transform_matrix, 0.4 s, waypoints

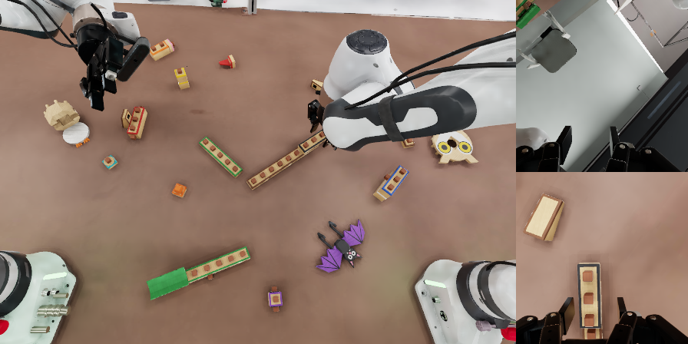R 406 -197 73, 2 0 -100, -80 -59 -1, 53. L 334 288 332, -94 -34 9, 31 -69 66, 46. Camera 5 1 790, 37 -2 -93, 2 -100 3
right matrix: 0.594 -0.804 0.018 0.406 -0.804 -0.594 -0.003 -0.197 0.013 -0.013 -1.000 0.073; gripper: 0.053
left matrix: 0.160 0.313 -0.936 0.334 -0.644 -0.685 -0.339 0.288 -0.748 0.657 0.092 0.332; gripper: 0.046

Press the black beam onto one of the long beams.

right matrix: 0.596 -0.803 0.019 0.410 -0.803 -0.596 -0.002 -0.194 0.013 -0.014 -1.000 0.071
left matrix: 0.159 0.311 -0.937 0.334 -0.645 -0.686 -0.338 0.288 -0.748 0.658 0.091 0.332; gripper: 0.047
